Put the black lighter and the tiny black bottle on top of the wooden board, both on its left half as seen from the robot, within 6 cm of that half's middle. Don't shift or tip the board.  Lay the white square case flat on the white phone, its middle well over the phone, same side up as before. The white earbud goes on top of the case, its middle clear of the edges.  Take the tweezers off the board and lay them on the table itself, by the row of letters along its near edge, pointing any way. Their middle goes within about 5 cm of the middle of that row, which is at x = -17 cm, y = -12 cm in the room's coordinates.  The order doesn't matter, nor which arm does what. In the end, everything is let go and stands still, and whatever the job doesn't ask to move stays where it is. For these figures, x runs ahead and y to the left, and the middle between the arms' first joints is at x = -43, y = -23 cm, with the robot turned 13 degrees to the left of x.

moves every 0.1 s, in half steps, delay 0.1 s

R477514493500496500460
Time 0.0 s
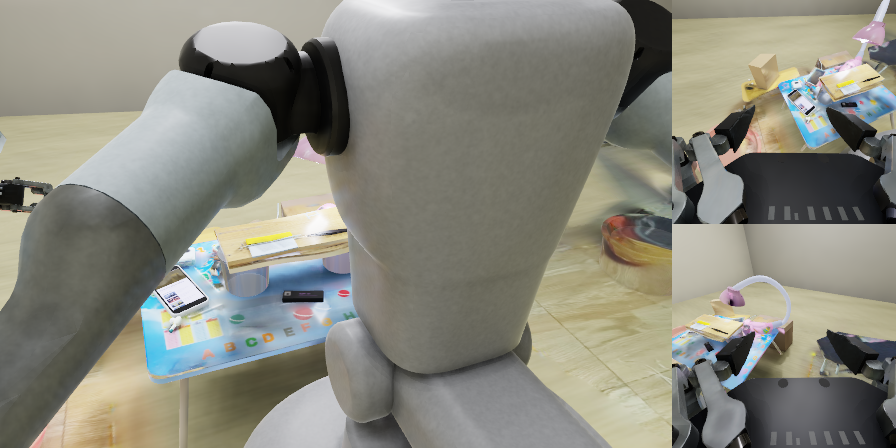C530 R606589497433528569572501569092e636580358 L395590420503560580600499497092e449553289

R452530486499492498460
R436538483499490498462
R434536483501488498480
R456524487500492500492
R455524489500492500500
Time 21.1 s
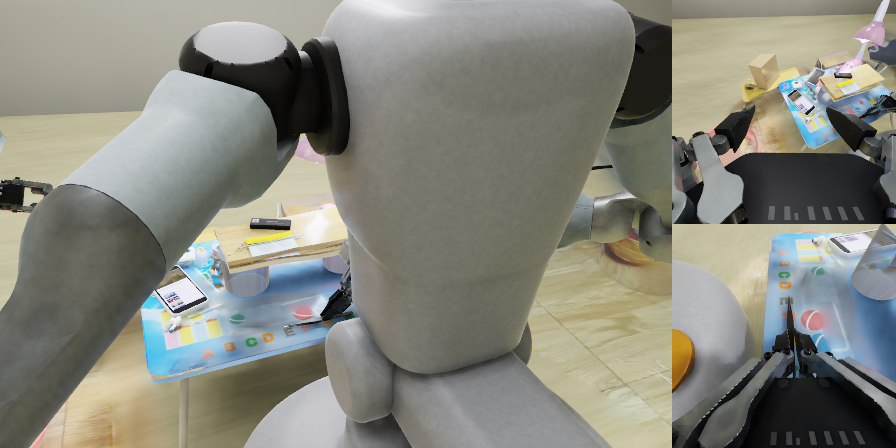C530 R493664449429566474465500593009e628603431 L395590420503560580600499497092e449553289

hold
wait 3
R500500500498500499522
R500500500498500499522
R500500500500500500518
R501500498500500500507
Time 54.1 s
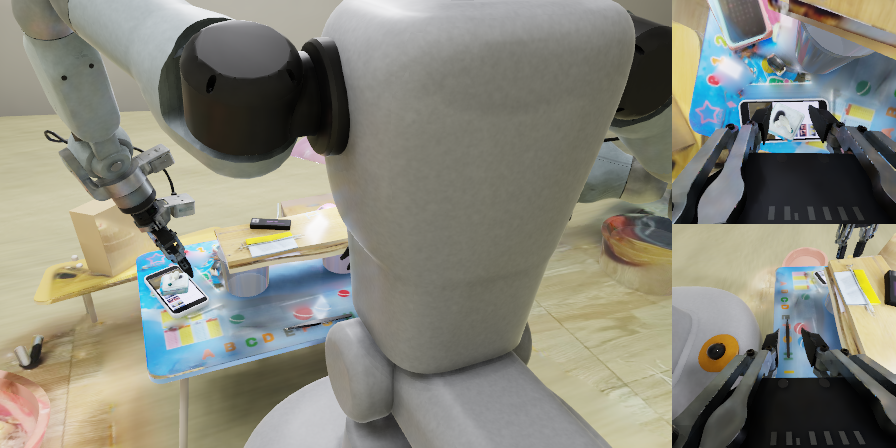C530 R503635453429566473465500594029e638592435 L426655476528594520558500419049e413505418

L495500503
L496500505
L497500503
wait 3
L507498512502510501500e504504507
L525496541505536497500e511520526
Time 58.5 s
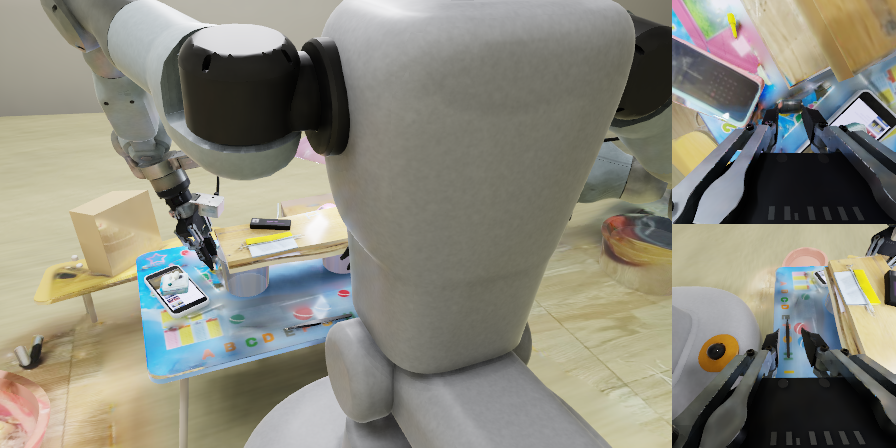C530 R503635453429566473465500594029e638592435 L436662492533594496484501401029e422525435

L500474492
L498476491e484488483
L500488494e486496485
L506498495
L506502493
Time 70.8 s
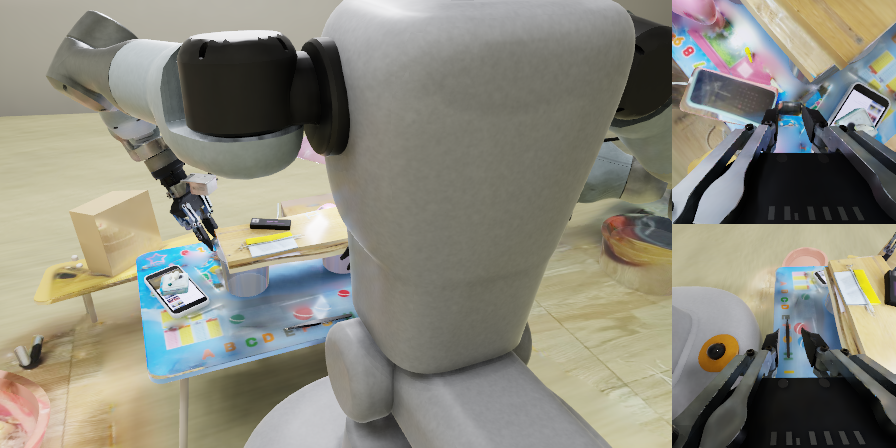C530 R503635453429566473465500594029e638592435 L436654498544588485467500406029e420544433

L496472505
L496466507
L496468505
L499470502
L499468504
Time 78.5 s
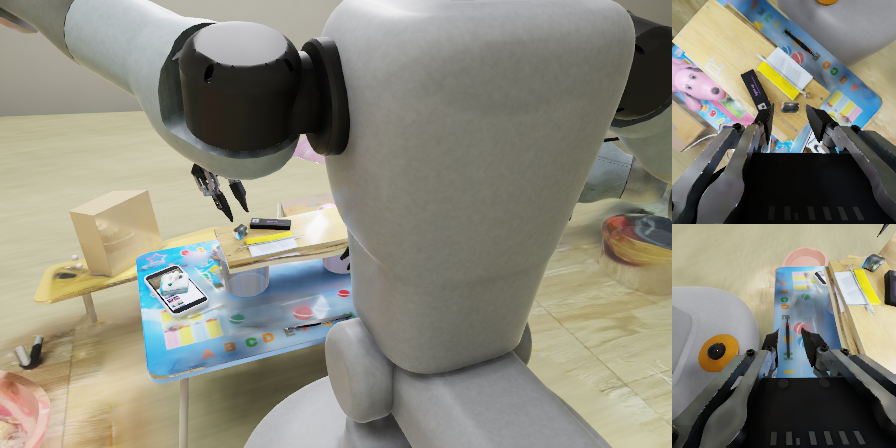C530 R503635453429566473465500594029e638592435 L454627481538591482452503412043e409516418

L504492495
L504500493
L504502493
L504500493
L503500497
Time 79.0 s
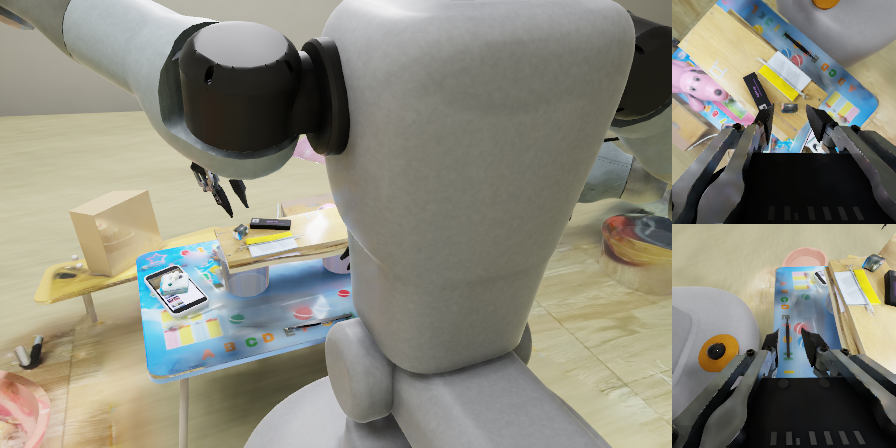C530 R503635453429566473465500594029e638592435 L454625481538591482452503413043e408515417

hold
hold
hold
hold
hold
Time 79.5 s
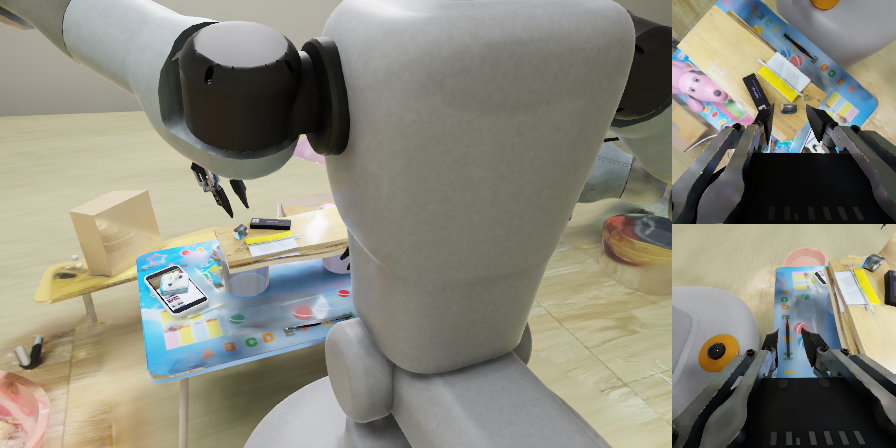C530 R503635453429566473465500594029e638592435 L454625481538591482452503413043e408515417

hold
hold
hold
hold
hold
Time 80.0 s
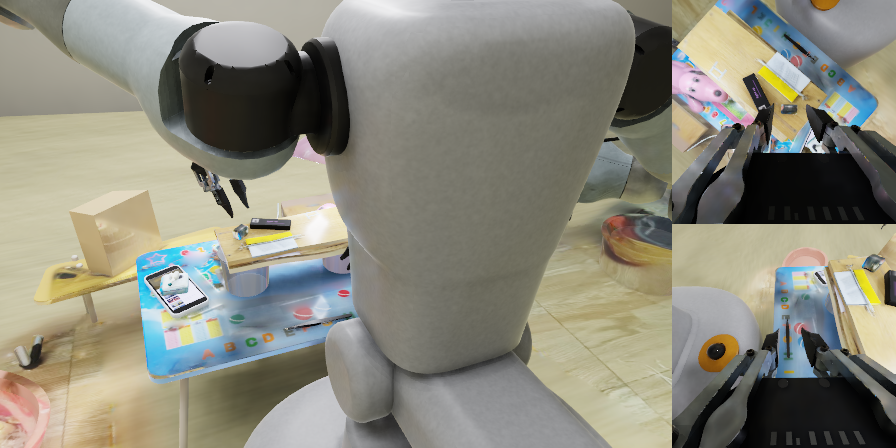C530 R503635453429566473465500594029e638592435 L454625481538591482452503413043e408515417

hold
hold
hold
hold
hold
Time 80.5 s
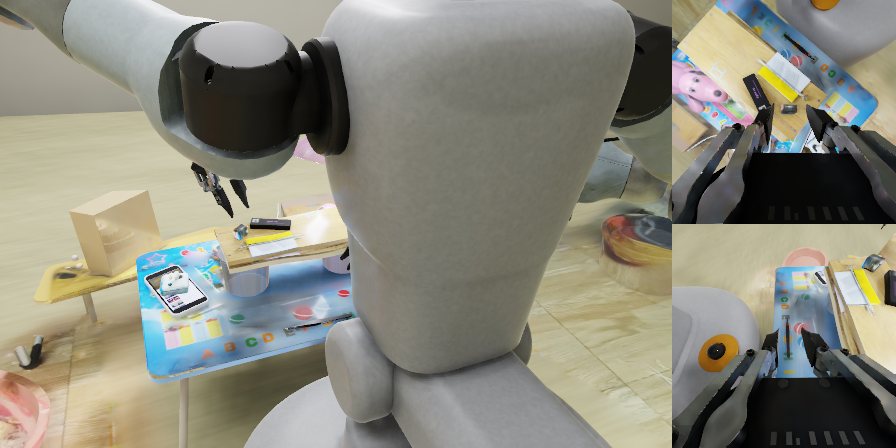C530 R503635453429566473465500594029e638592435 L454625481538591482451503413043e408515417

done
